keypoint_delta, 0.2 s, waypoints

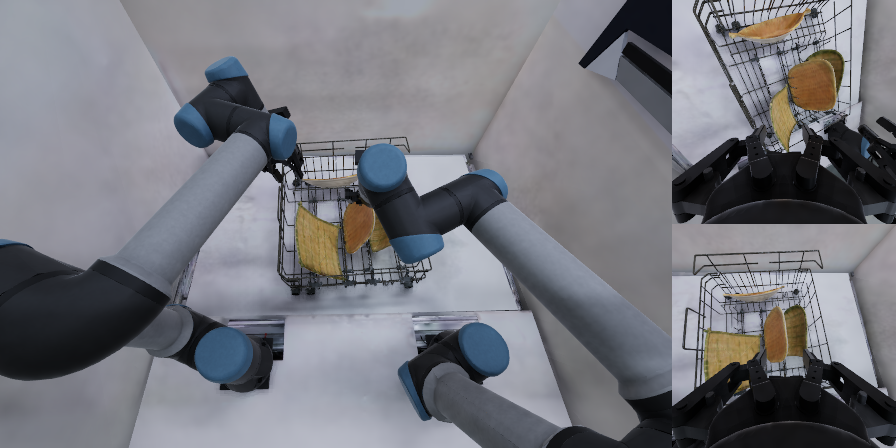R 93 580 429, 8 90 43, 100 -6 -6, 57. L -133 584 517, 34 93 -17, 90 -37 -22, 58. Camera 934, 0 85 53, 100 1 0

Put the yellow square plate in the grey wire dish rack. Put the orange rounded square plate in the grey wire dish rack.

R500486501472502502527498499 L500485499524490495475510506
